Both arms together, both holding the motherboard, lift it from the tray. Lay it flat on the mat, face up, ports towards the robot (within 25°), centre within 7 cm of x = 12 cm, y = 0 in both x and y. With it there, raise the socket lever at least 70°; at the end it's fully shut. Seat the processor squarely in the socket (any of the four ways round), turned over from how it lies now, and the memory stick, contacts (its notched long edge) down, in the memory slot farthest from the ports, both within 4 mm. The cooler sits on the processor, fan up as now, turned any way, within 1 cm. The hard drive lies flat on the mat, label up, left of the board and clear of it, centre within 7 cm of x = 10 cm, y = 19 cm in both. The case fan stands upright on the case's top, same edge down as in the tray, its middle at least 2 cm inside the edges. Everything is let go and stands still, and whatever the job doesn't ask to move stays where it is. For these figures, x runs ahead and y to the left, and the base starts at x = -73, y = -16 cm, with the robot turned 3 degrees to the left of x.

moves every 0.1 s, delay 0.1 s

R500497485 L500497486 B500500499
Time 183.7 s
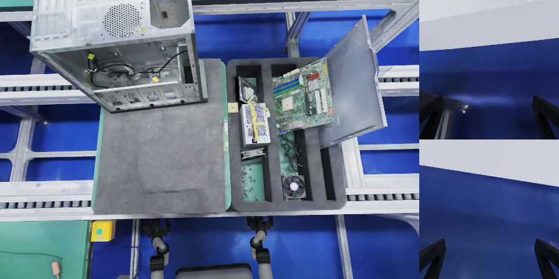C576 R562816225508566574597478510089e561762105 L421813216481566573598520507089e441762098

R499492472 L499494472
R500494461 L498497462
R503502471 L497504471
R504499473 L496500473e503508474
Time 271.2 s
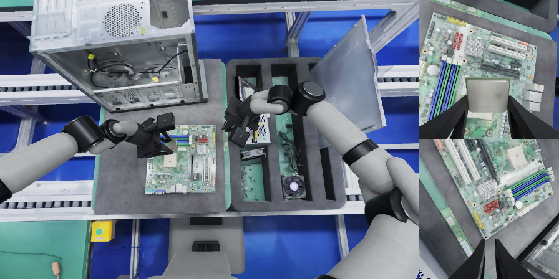C576 R507662298454586478415465541006e575595241 L464664282554583488517475405039e402568227

R507502507504494483495 L490507493506508518500
R504500508504493483500 L490506495507508517500
R505501508504493482500 L490507494507508517500e507494503
R505509509504492483500 L488508494507507518500e507495504
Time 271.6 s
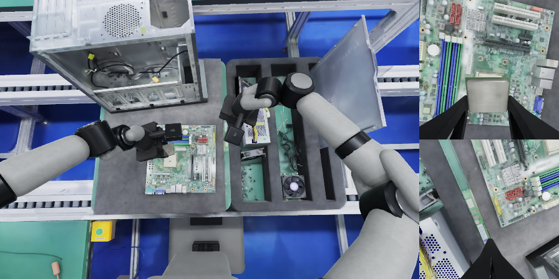C576 R509664300479596480406486530000e571595245 L460666280530595492512487402039e406564228

R506515513503491484506 L489507494506507517500
R503523516501491490500 L492507496505507515500
R498528517500489496500 L493509496505506513500
R497532518499489499500e467518521 L493510495504506512500
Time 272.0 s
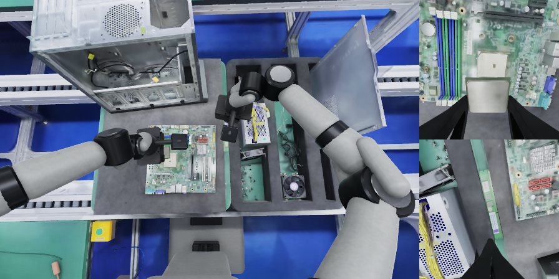C576 R511672306497598482401500517000e563597251 L456669279510599498507497400039e409563230

R497520509499494500500e476506514 L495507496502504507500
R494517509499494500500 L499511499501502504500
R495518516500492501500 L499516499501502503500
R494522515499493501500 L499519497500502503500
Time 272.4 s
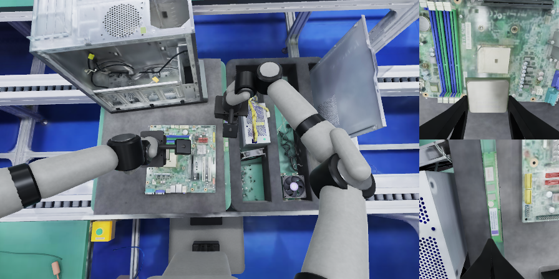C576 R511680313499598482400501506000e553603256 L457673278504600500503500400039e411564233

R495524505497494500500 L496517498
R495515504498496501500e473505509 L496512499
R496505501e485497505 L497512499
R497498501 L496514499
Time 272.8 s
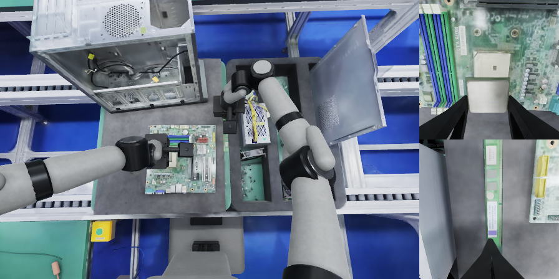C576 R510689314501598478400501501000e543608260 L457677278502600501502501400039e412567236

R499496502 L497514499
R500498501 L497512498
L497511499
L497511499
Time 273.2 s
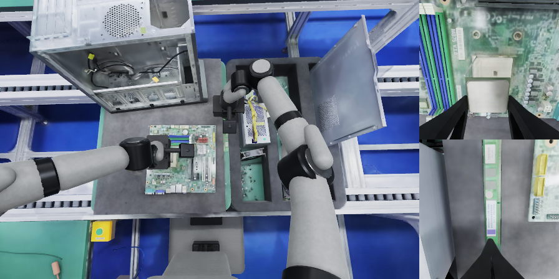C576 R510688314501598479400501500000e542607260 L457681278502600500502500400039e413570238

L497511499
L497509498
L496506499
L496504499
